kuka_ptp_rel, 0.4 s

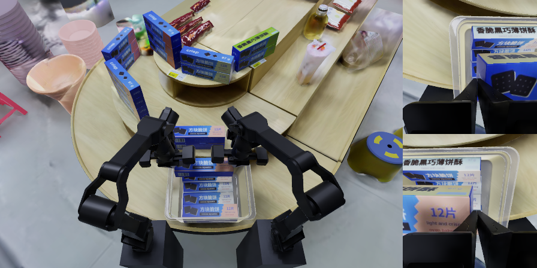R joints 27 90 67 -66 -6 28, 235 -88 245, -2 11 -99, -1 -99 -11, 0. L joints -17 85 62 -66 7 -18, 235 135 245, 0 -12 -99, 0 -99 12, 0. Camera -138 16 1009, 55 2 -83, 0 -100 -2

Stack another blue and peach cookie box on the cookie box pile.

R: PTP_REL {A1 -4.00, A2 19.13, A3 35.65, A4 -17.25, A5 0.03, A6 -3.90}
L: PTP_REL {A1 6.29, A2 17.62, A3 31.93, A4 -15.25, A5 0.22, A6 6.37}
